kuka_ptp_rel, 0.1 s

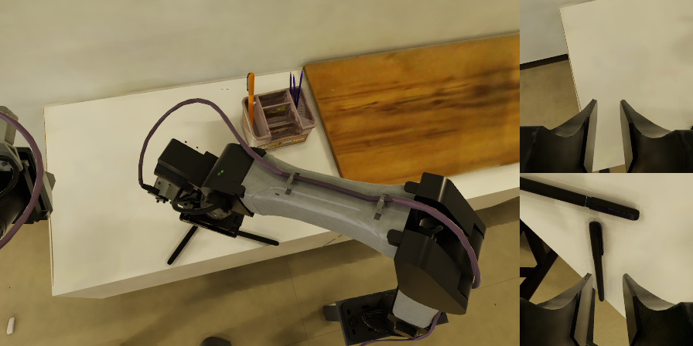R joints 53 112 82 -52 0 -10, 225 -25 56, 9 12 -99, 89 -45 3, 32. L joints -12 57 49 -27 -2 -1, 298 249 201, 80 -14 -58, -18 -98 0, 24. Camera 65 18 737, 33 -16 -93, -19 -98 10

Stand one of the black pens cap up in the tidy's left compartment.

R: PTP_REL {A1 -0.07, A2 -0.02, A3 -0.13, A4 0.07, A5 -0.08, A6 0.00}
R: GRIP(31.6)
L: GRIP(23.8)
